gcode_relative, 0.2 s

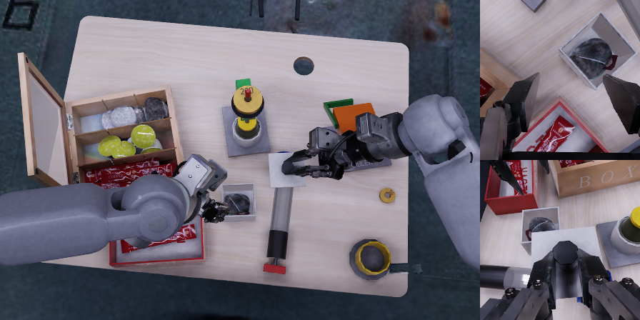R 464 -74 154, -10 70 -70, 99 14 0, 22. L 404 70 115, 31 -22 -93, -58 -81 0, 59. Camera 169 -5 1165, 29 3 -96, 9 -100 0

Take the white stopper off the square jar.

T1 G91 G1 X13.8 Y-23.0 Z11.6 A0.2 B0.0 C0.0 S0.0
T2 G91 G1 X-3.0 Y-21.1 Z-11.6 A1.9 B2.8 C-0.6 S59.9
